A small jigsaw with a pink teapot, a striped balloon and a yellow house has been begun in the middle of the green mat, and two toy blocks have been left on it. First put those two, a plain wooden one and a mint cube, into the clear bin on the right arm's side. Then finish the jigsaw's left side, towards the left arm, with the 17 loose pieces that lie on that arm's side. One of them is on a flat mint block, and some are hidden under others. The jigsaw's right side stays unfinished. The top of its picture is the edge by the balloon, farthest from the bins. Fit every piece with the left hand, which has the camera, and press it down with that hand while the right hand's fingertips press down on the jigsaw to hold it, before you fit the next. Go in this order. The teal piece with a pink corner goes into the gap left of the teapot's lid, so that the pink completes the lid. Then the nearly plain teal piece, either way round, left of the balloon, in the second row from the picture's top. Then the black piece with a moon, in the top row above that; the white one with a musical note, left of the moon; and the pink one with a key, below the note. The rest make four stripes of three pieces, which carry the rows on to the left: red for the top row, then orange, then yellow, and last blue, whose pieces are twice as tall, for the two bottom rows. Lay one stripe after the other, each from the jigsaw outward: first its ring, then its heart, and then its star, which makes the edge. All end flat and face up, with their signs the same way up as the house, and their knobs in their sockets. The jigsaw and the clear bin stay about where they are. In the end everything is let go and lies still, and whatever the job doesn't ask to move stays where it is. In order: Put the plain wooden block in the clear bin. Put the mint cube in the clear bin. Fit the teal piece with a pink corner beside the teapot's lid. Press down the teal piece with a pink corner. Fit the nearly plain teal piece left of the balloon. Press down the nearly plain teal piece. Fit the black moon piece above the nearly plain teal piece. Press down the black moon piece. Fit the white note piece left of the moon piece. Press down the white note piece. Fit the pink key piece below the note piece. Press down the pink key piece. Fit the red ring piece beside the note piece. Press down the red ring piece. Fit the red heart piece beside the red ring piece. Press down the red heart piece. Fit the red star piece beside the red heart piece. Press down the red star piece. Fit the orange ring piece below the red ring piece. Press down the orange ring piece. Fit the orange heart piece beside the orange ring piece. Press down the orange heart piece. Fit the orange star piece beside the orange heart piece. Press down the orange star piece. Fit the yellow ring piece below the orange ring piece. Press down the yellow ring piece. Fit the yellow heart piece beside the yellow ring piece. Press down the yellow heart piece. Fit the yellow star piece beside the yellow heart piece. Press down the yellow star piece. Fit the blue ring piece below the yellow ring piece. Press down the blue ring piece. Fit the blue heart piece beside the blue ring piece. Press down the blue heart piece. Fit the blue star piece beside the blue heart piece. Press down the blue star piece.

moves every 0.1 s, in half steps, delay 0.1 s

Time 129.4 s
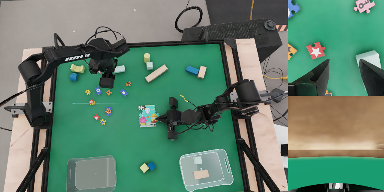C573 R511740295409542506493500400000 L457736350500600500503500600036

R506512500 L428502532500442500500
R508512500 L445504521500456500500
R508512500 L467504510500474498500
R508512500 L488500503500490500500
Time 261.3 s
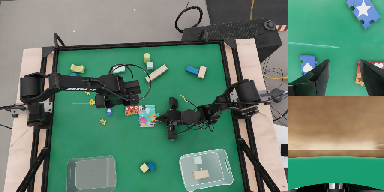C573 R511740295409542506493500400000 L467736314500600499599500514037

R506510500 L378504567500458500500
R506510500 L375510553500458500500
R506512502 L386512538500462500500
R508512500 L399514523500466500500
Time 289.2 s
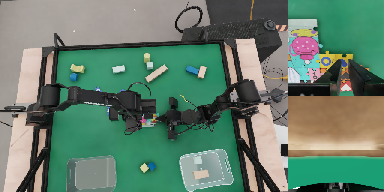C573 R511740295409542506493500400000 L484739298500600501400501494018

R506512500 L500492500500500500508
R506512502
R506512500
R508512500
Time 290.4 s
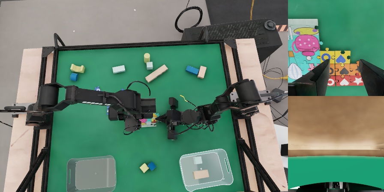C573 R511740295410542506493500400000 L484737298501600501400501494036

R506512500 L456492534500474500500
R506510500 L433492544500460500500
R506512502 L415492549500452500500
R508512500 L399496551500446500500
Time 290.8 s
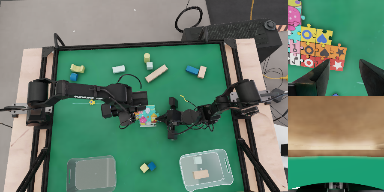C573 R511740295409542506493500400000 L474736305500600501403501474036

R506510500 L391500548500442500500
R506512502 L386506538498442500500
R506510502 L386512528498444500500
R508512500 L393518520500448500500
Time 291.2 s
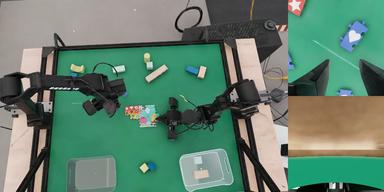C573 R511740295409542506493500400000 L455735313500600501418501442036

R508512500 L409518509500456500500
R506512500 L432516504500466500500
R506510502 L460510502500480498500
R506510502 L484504501500492498500
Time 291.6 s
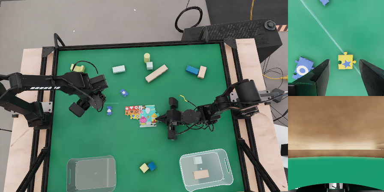C573 R511740295409542506493500400000 L436738316500600501442501419036

R506512500
R506512500
R506512500
R508512502
R508512502
R506512500
R506512500
R506512500
R508512500 L500504500
R508512502 L500508498
R506512502 L500510498500502500500
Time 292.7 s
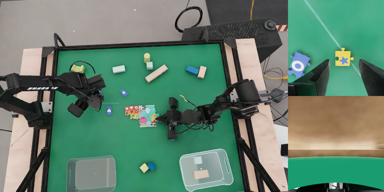C573 R511740295409542506493500400000 L435739316501600501443502418036

R506512500 L500510500
R506510500 L502510500
R508512500 L500512500
R506512500 L500512500
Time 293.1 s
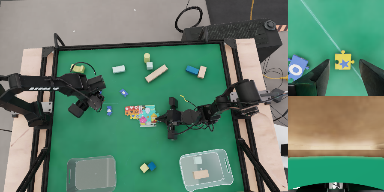C573 R511740295409542506493500400000 L435741316501600501442502418036

R506512502 L500506500
R506510502
R508512500
R508512500
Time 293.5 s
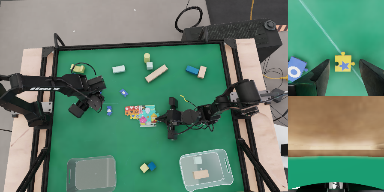C573 R511740295409542506493500400000 L435742316501600501442502418036

R506510500
R506510500
R506510500
R506510500
R506510500
R508512500
R506510502
R506512502 L500502500500502502482
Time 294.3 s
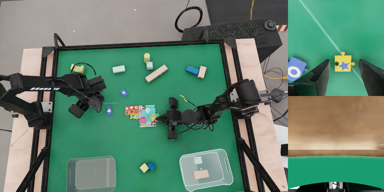C573 R511740295410542506493500400000 L435742316501600501442502418036

R506512500 L500502500500502502482
R506512500 L500502500500500500488
R508512500 L502498498
R508512500 L500496498
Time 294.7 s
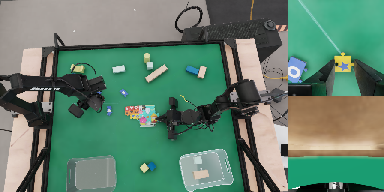C573 R511740295409542506493500400000 L435742315501600502442502419023

R506512502
R506512502 L500484500500484500506
R506512500 L500466500500468500500
R508510498 L502474500500476500500
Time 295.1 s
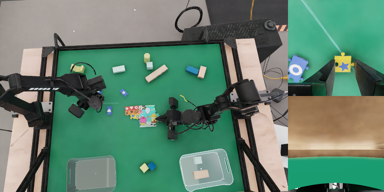C573 R511740295409542506493500400000 L435739315501600502447502415023

R506510500 L500492500500492500500
R506512502
R506510500
R508512502
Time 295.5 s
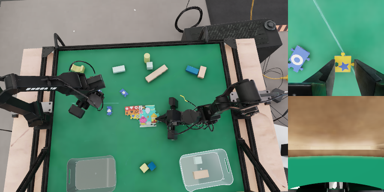C573 R511740295410542506493500400000 L435737315501600501453502412023

R508512500
R506510502
R506512500
R506512502
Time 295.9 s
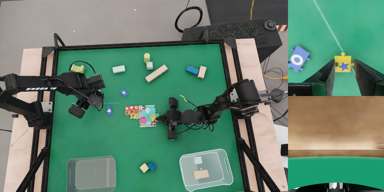C573 R511740295409542506493500400000 L435737315501600501453502411023

R508512500
R508512502
R506512500
R506512502
R506512500 L506498500500498500500
R508512500 L524496497500492500500
R508512500 L548492495498484500500
R506510500 L571488490498478500500
R506510502 L585490483498472500500
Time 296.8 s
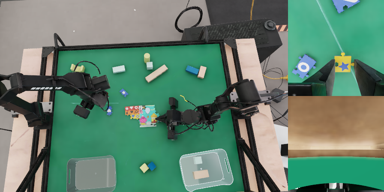C573 R511740295409542506493500400000 L442736315501600501460502408023

R506512500 L598494473498468500500
R508512500 L604498466498464500500
R506512500 L602502458498464500500
R506512500 L595510451498466502500
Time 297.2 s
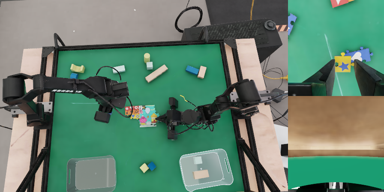C573 R511740295409542506493500400000 L461736309501600501482501402023

R506512500 L585514449498470502500
R508512500 L569514452500474500500
R508514500 L550510461500480500500
R506510502 L529508476500488500500
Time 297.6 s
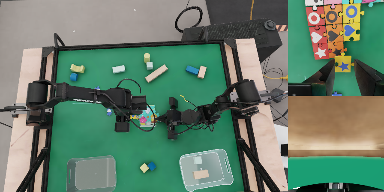C573 R511740295409542506493500400000 L477739299500600501502501400023

R506512502 L513504489
R506510500
R508512500
R506512500
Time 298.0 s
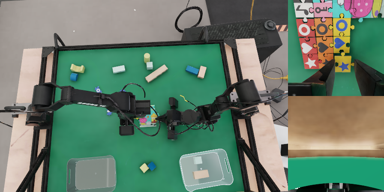C573 R511740295409542506493500400000 L479739297500600500505501400023

R506512500
R506512500
R508512502
R508510502
R506512500
R506512500 L500502502
R506510500 L498506502
R506510502 L498510502
R508512500 L498506498
R508512498
R508512502
